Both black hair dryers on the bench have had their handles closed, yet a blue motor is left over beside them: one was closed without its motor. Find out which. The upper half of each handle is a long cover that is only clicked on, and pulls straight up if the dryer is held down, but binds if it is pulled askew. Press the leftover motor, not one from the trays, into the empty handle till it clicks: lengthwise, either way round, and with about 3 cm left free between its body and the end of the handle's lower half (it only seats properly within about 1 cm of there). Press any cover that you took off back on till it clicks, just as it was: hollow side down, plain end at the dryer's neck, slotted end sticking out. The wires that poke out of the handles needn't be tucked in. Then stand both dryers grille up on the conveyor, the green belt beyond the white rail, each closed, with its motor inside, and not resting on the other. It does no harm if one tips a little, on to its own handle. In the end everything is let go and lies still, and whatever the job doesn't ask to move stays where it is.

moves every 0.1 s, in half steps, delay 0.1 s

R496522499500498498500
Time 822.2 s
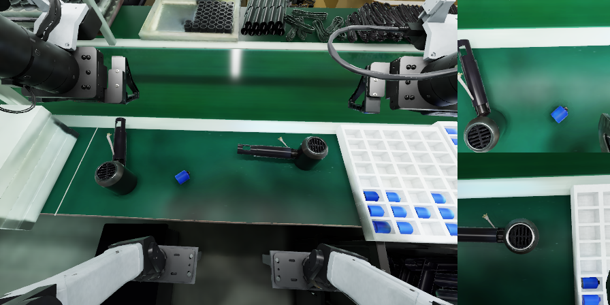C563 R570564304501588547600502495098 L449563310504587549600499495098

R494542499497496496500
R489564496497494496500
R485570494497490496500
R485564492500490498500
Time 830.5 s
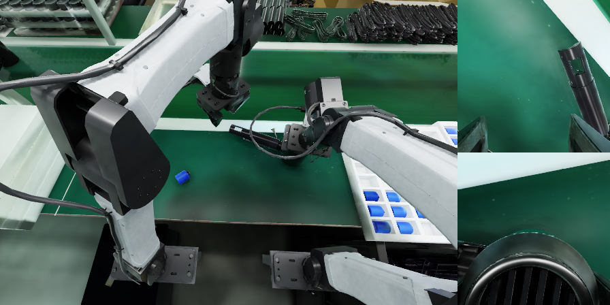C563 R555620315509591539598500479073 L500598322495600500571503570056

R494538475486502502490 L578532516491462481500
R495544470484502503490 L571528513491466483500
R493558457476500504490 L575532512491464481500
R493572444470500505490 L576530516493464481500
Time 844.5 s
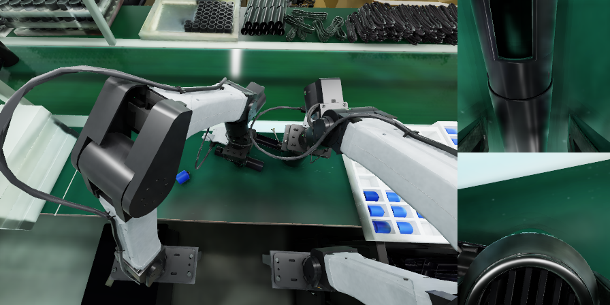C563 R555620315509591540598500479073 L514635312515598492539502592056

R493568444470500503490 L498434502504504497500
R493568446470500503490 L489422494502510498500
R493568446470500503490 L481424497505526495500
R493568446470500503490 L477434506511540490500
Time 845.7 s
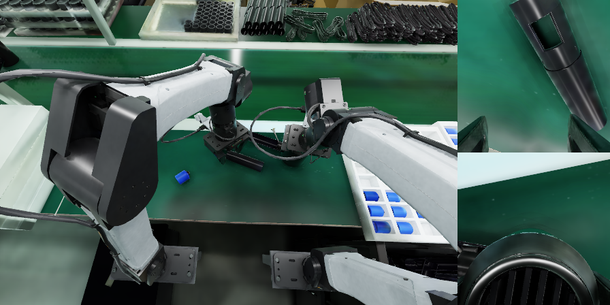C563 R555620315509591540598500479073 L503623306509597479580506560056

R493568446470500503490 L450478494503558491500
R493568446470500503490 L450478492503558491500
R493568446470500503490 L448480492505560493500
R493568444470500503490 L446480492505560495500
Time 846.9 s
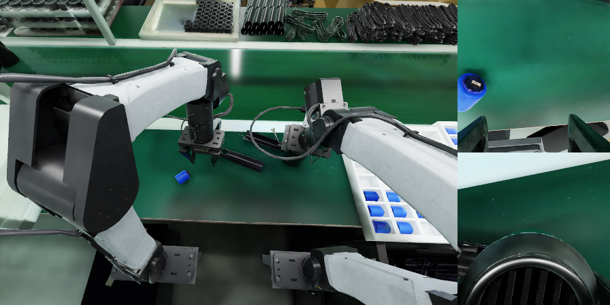C563 R555620315509591540598500479073 L485620300495596471598500480056

R493568446470500503490 L440482491502560500500
R493568446470500503490 L440482491502560502500
R493568446470500503490 L442482489502560502500
R493568444470500503490 L442482489502560502500
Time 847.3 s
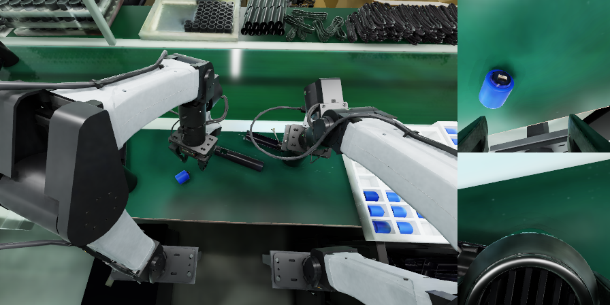C563 R555620315509591540598500479073 L478619298487595473589499453056

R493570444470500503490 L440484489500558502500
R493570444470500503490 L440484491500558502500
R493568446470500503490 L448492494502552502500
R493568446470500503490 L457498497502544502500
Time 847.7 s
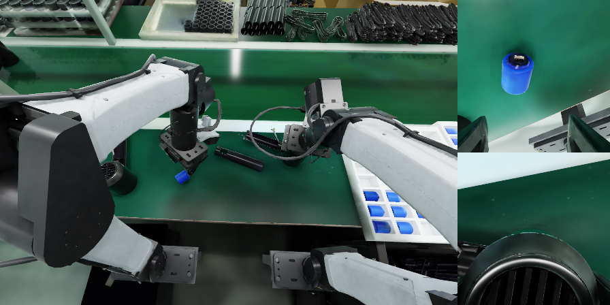C563 R555620315509591540598500479073 L471617296480595475573497431056

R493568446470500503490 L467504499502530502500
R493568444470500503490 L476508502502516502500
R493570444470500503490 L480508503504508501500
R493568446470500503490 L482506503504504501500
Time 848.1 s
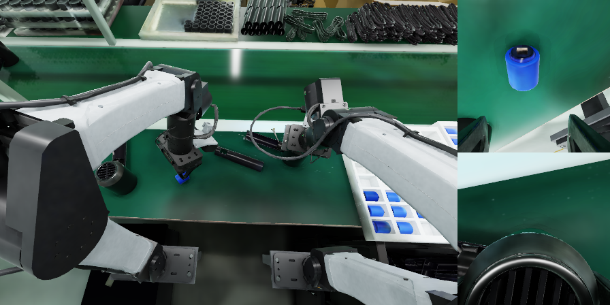C563 R555620315509591540598500479073 L468619295477595478562497421056

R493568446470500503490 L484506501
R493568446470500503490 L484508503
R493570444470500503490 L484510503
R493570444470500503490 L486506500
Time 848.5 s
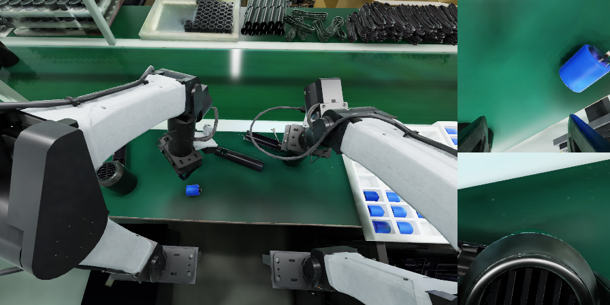C563 R555620315509591540598500479073 L468621295476595479561497421056

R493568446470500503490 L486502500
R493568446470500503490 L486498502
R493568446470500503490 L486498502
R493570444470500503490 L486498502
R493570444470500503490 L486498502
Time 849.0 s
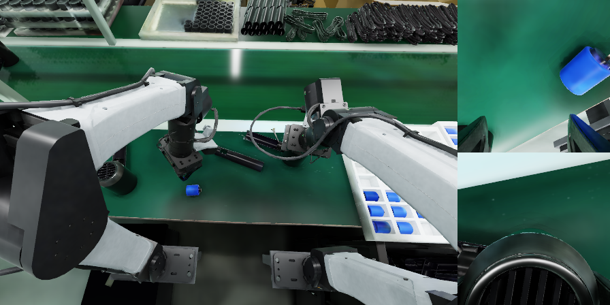C563 R555620315509591540598500479073 L468622295476595479561497421056

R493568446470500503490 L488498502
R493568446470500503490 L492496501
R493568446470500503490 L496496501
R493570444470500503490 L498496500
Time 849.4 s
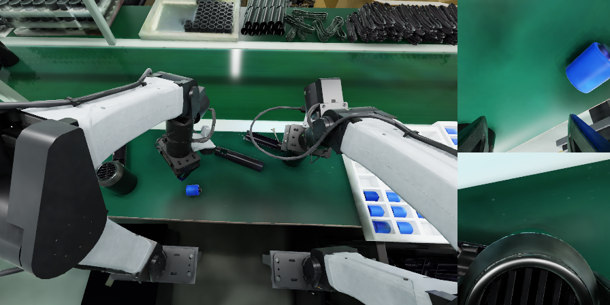C563 R555620315509591540598500479073 L466622295476595479561498421056

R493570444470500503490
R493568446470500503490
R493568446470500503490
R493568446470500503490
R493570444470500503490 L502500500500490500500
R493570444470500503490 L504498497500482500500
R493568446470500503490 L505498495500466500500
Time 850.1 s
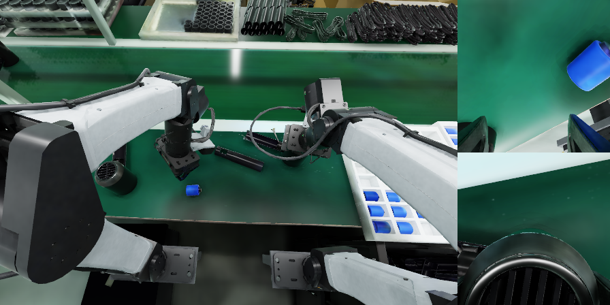C563 R555620315509591540598500479073 L466622295476595480561499421056

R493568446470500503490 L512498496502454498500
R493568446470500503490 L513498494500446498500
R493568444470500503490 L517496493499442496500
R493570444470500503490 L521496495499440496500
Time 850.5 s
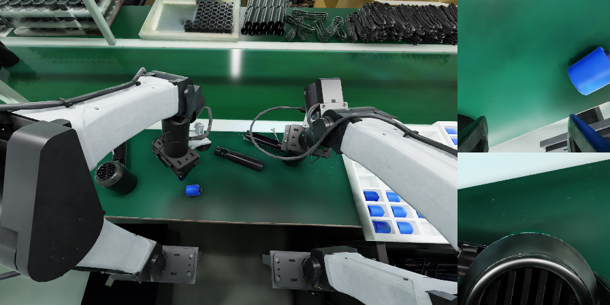C563 R555620315509591540598500479073 L466622294478595477575501434056

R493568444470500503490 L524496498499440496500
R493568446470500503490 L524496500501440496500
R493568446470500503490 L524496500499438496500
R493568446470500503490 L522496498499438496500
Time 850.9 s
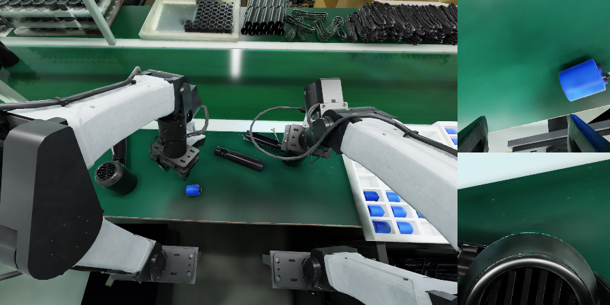C563 R555620315509591540598500479073 L467622293485595473590502456056

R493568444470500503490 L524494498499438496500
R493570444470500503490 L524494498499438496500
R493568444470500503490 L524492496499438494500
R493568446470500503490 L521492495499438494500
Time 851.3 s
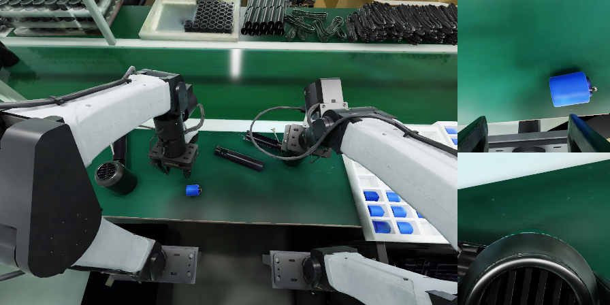C563 R555620315509591540598500479073 L468622292492595470598502483056

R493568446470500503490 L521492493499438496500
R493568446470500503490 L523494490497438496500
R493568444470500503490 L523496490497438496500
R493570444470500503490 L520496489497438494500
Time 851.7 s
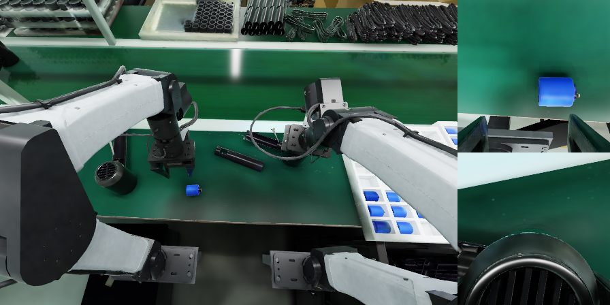C563 R555620315509591540598500479073 L469621291501596470599503511056

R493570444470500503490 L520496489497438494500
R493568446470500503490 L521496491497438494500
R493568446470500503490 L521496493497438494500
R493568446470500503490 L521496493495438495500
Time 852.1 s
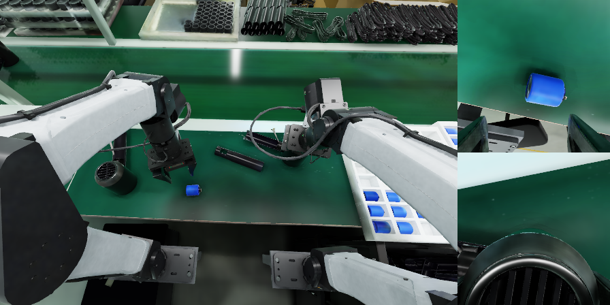C563 R555620315509591540598500479073 L471620290509596473592502538056

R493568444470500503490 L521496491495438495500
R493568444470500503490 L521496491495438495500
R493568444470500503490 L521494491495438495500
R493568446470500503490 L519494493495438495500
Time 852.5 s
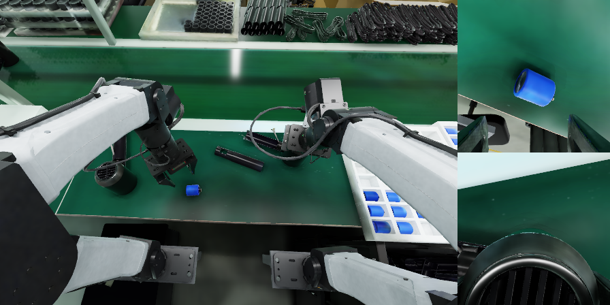C563 R555620315509591540598500479073 L472620289516596477578502562056

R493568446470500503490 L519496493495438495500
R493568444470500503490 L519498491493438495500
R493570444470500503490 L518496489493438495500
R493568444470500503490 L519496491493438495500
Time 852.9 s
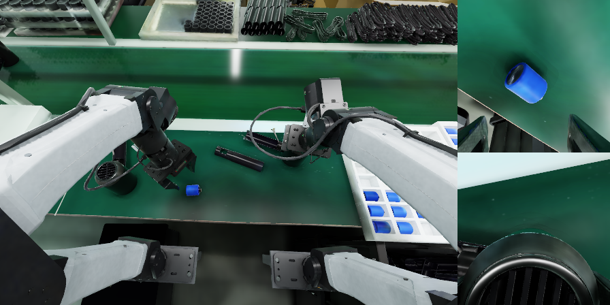C563 R555620315509591540598500479073 L473619288522596484558501582056

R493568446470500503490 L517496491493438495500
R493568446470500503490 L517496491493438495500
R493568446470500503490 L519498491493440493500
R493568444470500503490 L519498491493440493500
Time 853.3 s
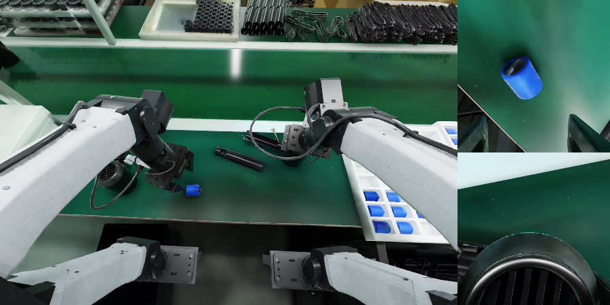C563 R555620315509591540598500479073 L474619287525596492533499595056

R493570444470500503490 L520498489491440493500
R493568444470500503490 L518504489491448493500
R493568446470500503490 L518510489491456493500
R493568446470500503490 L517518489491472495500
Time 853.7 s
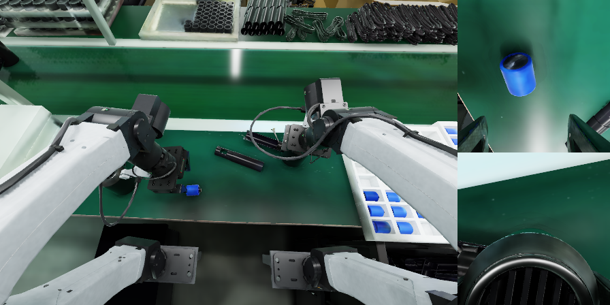C563 R555620315509591540598500479073 L475619287527596500505498600056

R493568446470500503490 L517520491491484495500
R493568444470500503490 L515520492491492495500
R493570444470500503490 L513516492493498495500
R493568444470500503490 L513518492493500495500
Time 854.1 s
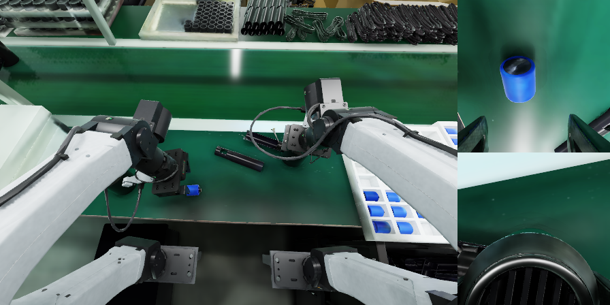C563 R555620315509591540598500479073 L475622287527596502496499600056

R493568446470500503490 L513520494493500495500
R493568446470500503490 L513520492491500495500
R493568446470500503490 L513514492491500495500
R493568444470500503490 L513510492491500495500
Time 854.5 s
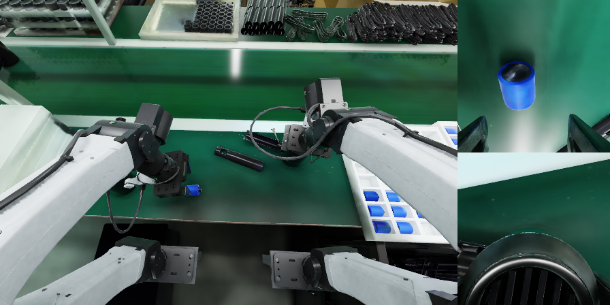C563 R555620315509591540598500479073 L475624287527596503496498600056

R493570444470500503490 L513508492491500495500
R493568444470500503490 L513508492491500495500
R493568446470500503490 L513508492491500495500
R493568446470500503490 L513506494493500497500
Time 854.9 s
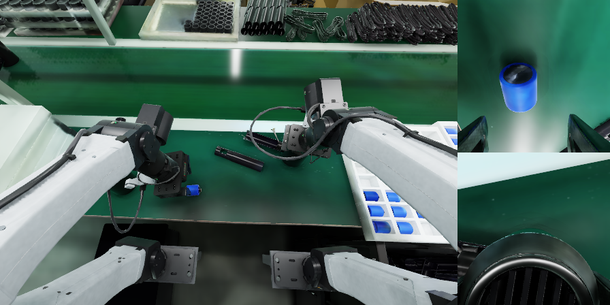C563 R555620315509591540598500479073 L475624287528596501496500600056

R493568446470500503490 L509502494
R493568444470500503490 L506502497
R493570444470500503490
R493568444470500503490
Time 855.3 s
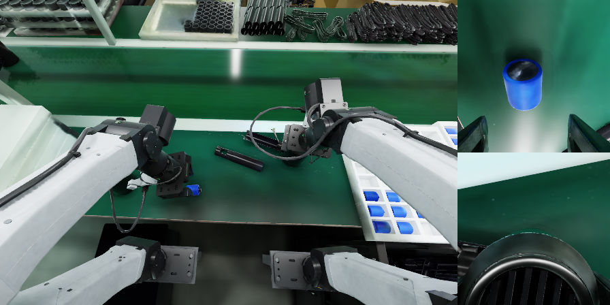C563 R555620315509591540598500479073 L476625286529596499496502600056

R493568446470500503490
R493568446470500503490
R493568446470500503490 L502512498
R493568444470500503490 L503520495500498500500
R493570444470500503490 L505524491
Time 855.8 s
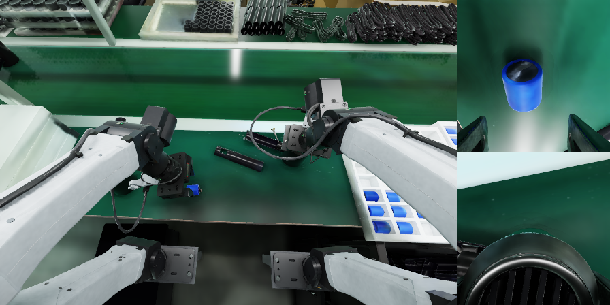C563 R555620315509591540598500479073 L477626286529596500496502600056

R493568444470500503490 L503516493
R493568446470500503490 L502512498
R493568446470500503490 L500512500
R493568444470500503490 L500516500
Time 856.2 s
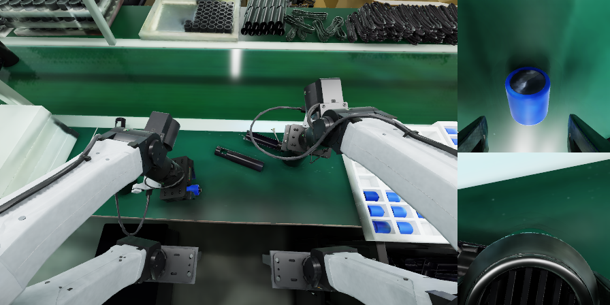C563 R555620315509591540598500479073 L477629285529596500495502600056

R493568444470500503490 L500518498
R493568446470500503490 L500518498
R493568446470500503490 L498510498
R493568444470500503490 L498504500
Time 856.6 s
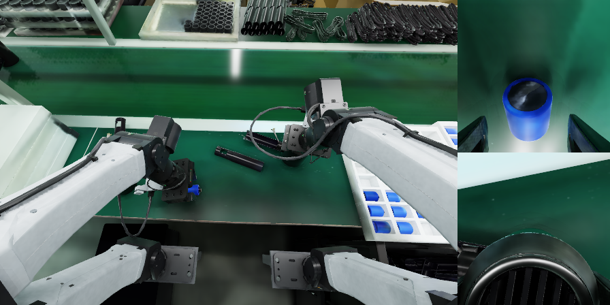C563 R555620315509591540598500479073 L478632285529596499495502600056

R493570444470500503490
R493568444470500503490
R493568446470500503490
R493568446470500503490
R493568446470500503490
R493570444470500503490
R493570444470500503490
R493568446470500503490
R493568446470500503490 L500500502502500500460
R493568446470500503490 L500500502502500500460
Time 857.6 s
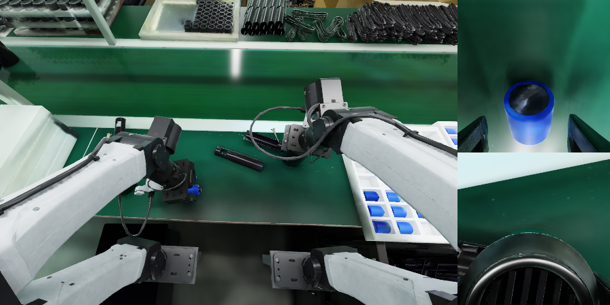C563 R555620315509591540598500479073 L478632285529596499495502600045

R493570444470500503490 L500500500500500500466
R493570444470500503490 L497500496498500500472
R493568446470500503490 L499500496498500500472
R493568446470500503490 L500500498500500500472
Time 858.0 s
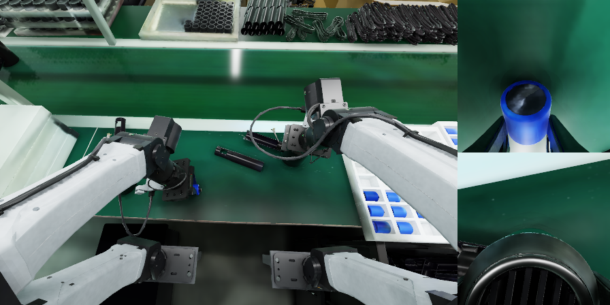C563 R555620315509591540598500479073 L478632285529596500495501600028

R493568446470500503490 L500476498
R493568444470500503490 L500454498
R493570444470500503490 L527430528504506499490
R493568444470500503490 L556414568514512498490
R493568446470500503490 L571432578512516498490
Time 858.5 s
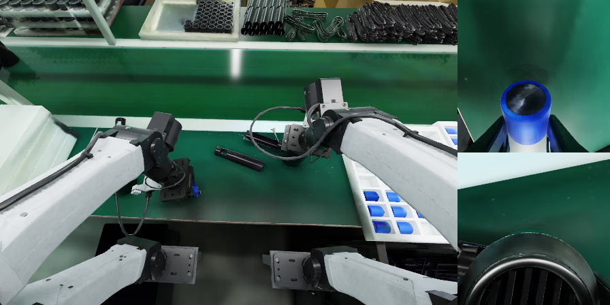C563 R555620315509591540598500479073 L479626285528596496497505600028

R493568446470500503490 L572460567506514499490
R493568446470500503490 L563476555502512500490
R493568444470500503490 L566478556502512500490
R493570444470500503490 L568476560504512499490
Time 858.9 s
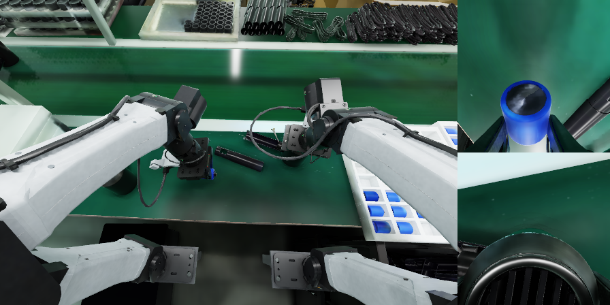C563 R555620315509591540598500479073 L490621295529596495508503600028

R493568444470500503490 L566478558504512499490
R493568446470500503490 L566478556504514499490
R493568446470500503490 L570478560504514499490
R493568446470500503490 L570478558506516499490
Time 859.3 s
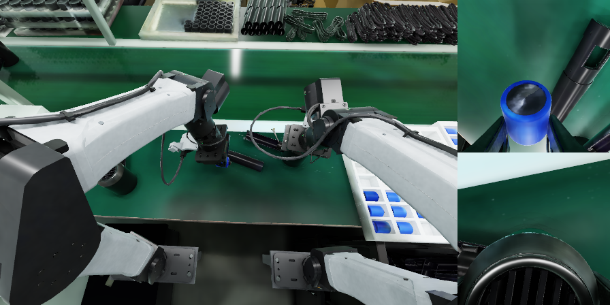C563 R555620315509591540598500479073 L501619303528596492516504599028

R493568444470500503490 L570480558506516499490
R493570444470500503490 L570480558506518499490
R493568444470500503490 L568482558506518499490
R493568446470500503490 L570482558506520499490
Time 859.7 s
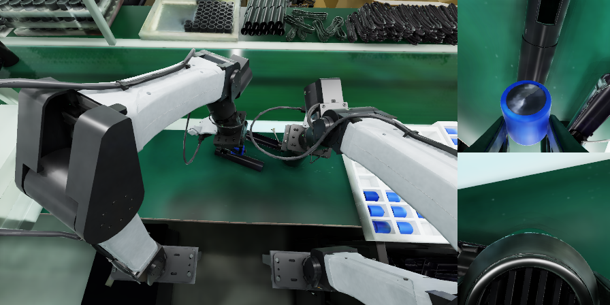C563 R555620315509591540598500479073 L512617312527596490524504597028

R493568446470500503490 L570482556506520497490
R493568446470500503490 L567484552506518497490
R493568444470500503490 L548488537506514497490
R493570444470500503490 L542494532509512494490
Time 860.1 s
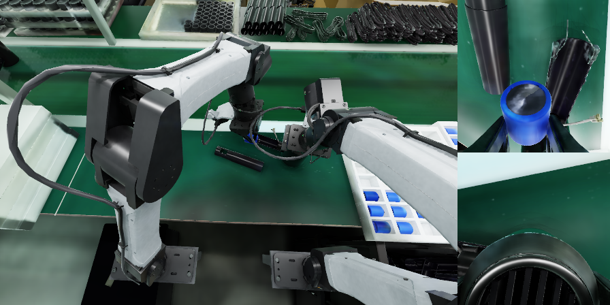C563 R555620315509591540598500479073 L521616320526596487532504595028

R493570444470500503490 L539494528511512494490
R493568446470500503490 L539496526511512494490
R493568446470500503490 L531496519509510494490
R493568446470500503490 L523504515507506495490
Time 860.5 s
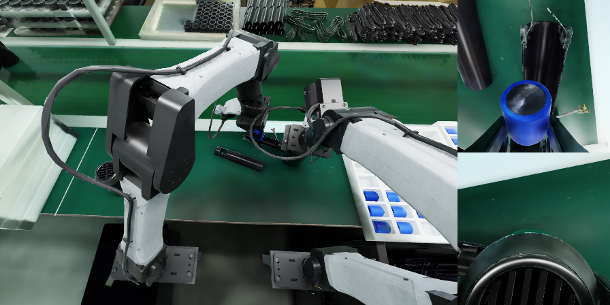C563 R555620315509591540598500479073 L526616323527596489536501593028

R493568444470500503490 L516506514506504497490
R493568444470500503490 L513512508
R493568444470500503490 L511514504
R493568446470500503490 L511516504
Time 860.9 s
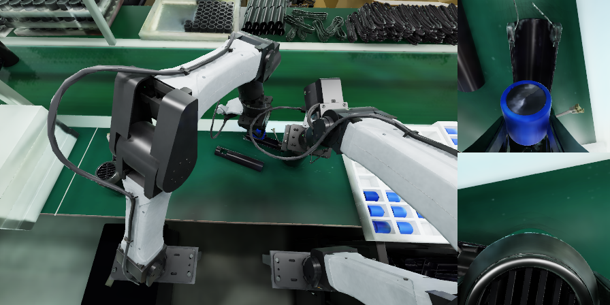C563 R555620315509591540598500479073 L527617324528596490537499593028

R493568446470500503490 L508520501
R493568444470500503490 L506524497
R493570444470500503490 L505522495
R493568444470500503490 L506516497
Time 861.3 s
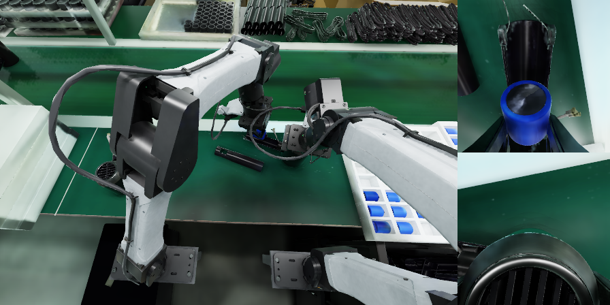C563 R555620315509591540598500479073 L527619325528595491537498593028

R493568446470500503490 L506510499
R493568446470500503490 L506510499
R493568446470500503490 L508510499
R493568444470500503490 L508510499
R493570444470500503490 L506508499
R493568444470500503490 L504504499
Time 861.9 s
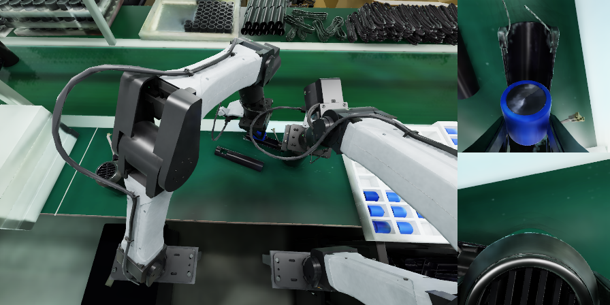C563 R555620315509591540598500479073 L528620324528596490538498593028

R493568446470500503490
R493568446470500503490
R493568446470500503490
R493568444470500503490 L498508502
R493570444470500503490 L497516505498500500490
R493568444470500503490 L496522501
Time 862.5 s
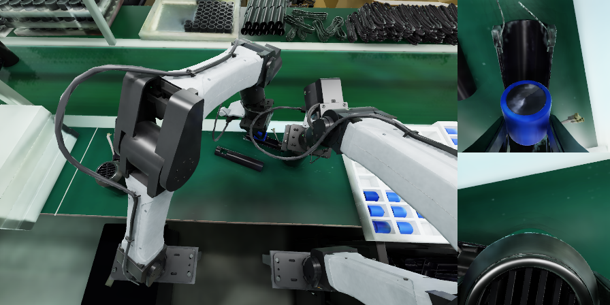C563 R555620315509591540598500479073 L528621325528595491538497592028

R493568446470500503490 L496526499494500503490
R493568446470500503490 L494524499494500503490
R493568446470500503490 L494524499494498503490
R493568444470500503490 L494522499494498503490
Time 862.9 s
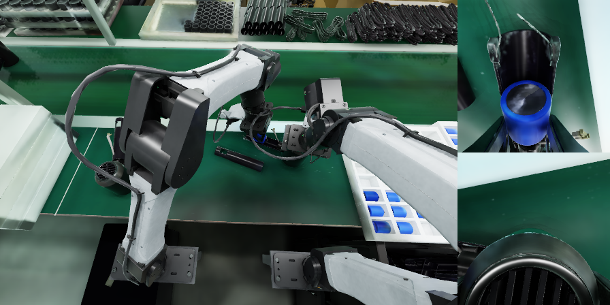C563 R555620315509591540598500479073 L528624325527596489539500592028

R493570444470500503490 L496524499494498503490
R493568444470500503490 L489536496491498508490
R493568446470500503490 L485546492489498510490
R493568446470500503490 L478554491488498514490
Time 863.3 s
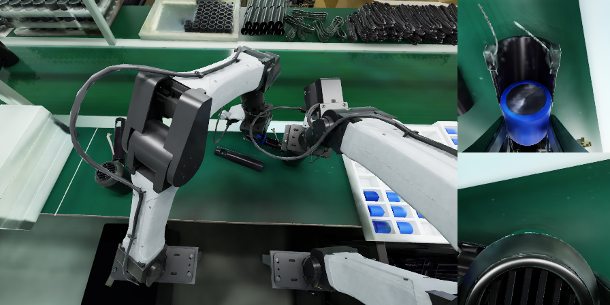C563 R555620315509591540598500479073 L528626325526596488539500592028

R493568446470500503490 L474562488486498516490
R493568444470500503490 L469570485485498519490
R493570444470500503490 L465580481483498523490
R493568444470500503490 L465580481483498523490
R493568446470500505490 L465580483485498523490
R493568446470500505490 L474562488488498516490
R493568446470500505490 L482544491490498512490
R493568446470500505490 L489528494493498505490
R493568446470500505490 L498510498496498501490
R493568446470500505490 L497510496
R493568446470500505490 L496512499
R493568446470500505490 L496512499
R493568446470500505490 L496512499
R493568446470500505490 L496512499
R493568444470500505490 L496512499
R493568444470500505490 L496512499
R493568446470500505490 L496512499
R493568446470500505490 L496510499496498501535
R493568446470500505490 L498508498496498501535
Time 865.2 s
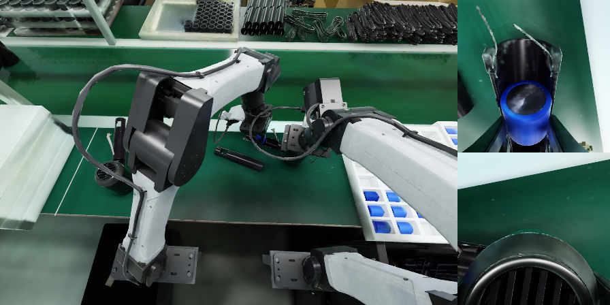C563 R555620315509591540598499479073 L528626325526596488539501592032

R493568446470500505490 L498506498496498501526
R493568446470500505490
R493568446470500505490 L500492500
R493568446470500505490 L500490500
